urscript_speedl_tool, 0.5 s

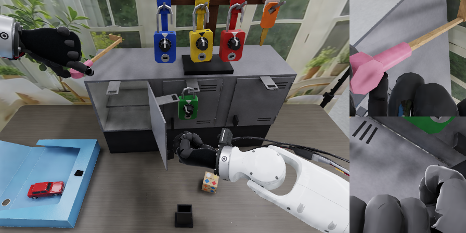R 26 459 397, -16 21 97, 99 0 16, 0, tips -19 -150 191, -13 -144 183, -16 -120 109, -5 -119 103, 9 -115 89. L -265 292 483, -16 88 44, 94 0 35, 29, tips -34 153 179, -20 180 176, -9 140 101, 4 137 77, 16 137 66. Camera 697, 0 69 73, 100 0 0

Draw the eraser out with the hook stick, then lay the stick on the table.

speedl(in_tool([0.000, -0.001, 0.000, 0.00, 0.00, -0.01]), a=5) # right
rq_move(255) # right
set_thumb([0.000, 0.000, 0.000]) # right
set_index([0.000, 0.000, 0.000]) # right
set_middle([0.000, 0.000, 0.000]) # right
set_ring([0.000, 0.000, 0.000]) # right
set_little([0.000, 0.000, 0.000]) # right
speedl(in_tool([-0.089, -0.012, -0.040, -0.15, 0.08, 0.12]), a=5) # left
rq_move(255) # left
set_thumb([0.000, 0.000, 0.000]) # left
set_index([0.000, 0.000, 0.000]) # left
set_middle([0.000, 0.000, 0.000]) # left
set_ring([0.000, 0.000, 0.000]) # left
set_little([0.000, 0.000, 0.000]) # left
